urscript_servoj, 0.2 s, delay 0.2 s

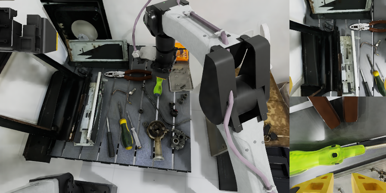R joints 29 143 129 -77 0 -47, 421 1 48, -1 0 -100, 97 -24 -1, 17. L joints 14 78 99 -83 6 11, 281 281 322, 48 2 -88, 2 -100 -1, 94. Camera 55 2 558, 46 10 -88, 11 -99 -6
servoj([0.5039, 2.4927, 2.2472, -1.3372, 0.0084, -0.8208]) # right
rq_move(210) # right
servoj([0.2389, 1.3594, 1.7234, -1.4478, 0.1083, 0.1964]) # left
rq_move(0) # left

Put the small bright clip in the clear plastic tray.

servoj([0.6085, 2.4191, 2.2206, -1.3228, 0.0078, -1.0848]) # right
rq_move(191) # right
